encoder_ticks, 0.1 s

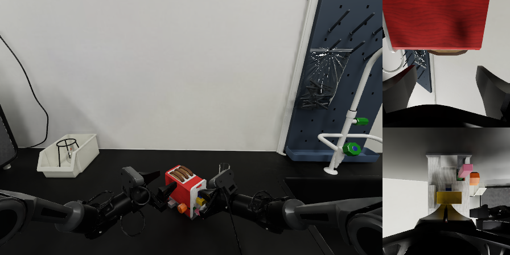R joints 18 118 -62 -48 -38 33, 467 -58 95, 66 67 -32, -71 70 0, 0. L joints -15 121 -59 33 -60 -19, 482 71 141, 71 -70 7, 71 71 -1, 80. Camera -1 -16 531, 92 0 -39, 0 -100 0
2251,3387,1345,1499,1619,2419,0,1882,3430,1374,2426,1362,1827,80

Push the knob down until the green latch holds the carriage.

2255,3404,1349,1492,1624,2414,0,1882,3430,1374,2426,1362,1827,80
